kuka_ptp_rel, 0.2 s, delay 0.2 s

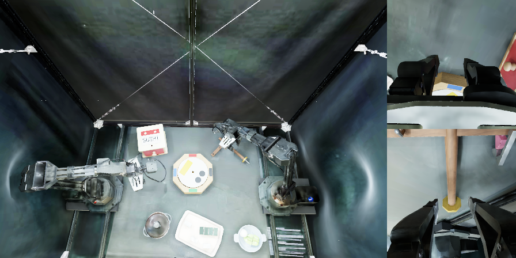R joints -47 22 8 -5 82 0, 258 -253 68, -21 -34 -92, 72 -69 9, 41. L joints 12 -28 45 2 62 -7, 53 243 158, 6 -18 -98, 95 31 0, 35. Camera -206 -10 1247, 44 0 -90, 2 -100 1

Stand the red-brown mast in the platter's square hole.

R: PTP_REL {A1 -0.07, A2 0.80, A3 2.06, A4 -0.53, A5 -2.35, A6 0.45}
R: GRIP(41.6)
L: PTP_REL {A1 -0.02, A2 0.14, A3 -0.10, A4 0.10, A5 0.28, A6 0.07}
L: GRIP(34.3)
